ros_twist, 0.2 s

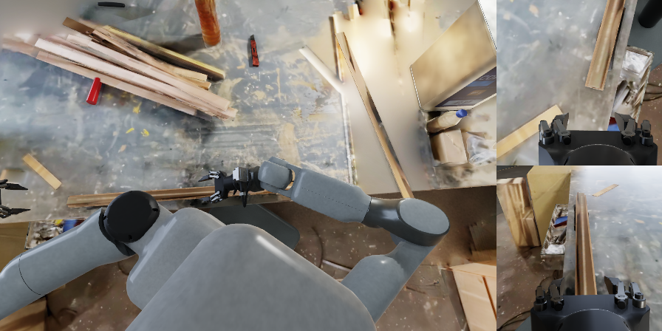R 131 228 112, -50 63 -59, 78 62 0, 63. L -216 674 161, 17 -13 -98, -60 -80 0, 72. Camera 111 12 972, 21 14 -97, 56 -83 0

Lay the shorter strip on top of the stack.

right_twist: {linear: {x: 0.098, y: 0.019, z: -0.019}, angular: {x: -0.04, y: -0.01, z: -0.16}}
right_gripper: {position: 0.064}
left_twist: {linear: {x: 0.000, y: 0.000, z: 0.000}, angular: {x: 0.00, y: 0.00, z: 0.00}}
left_gripper: {position: 0.072}
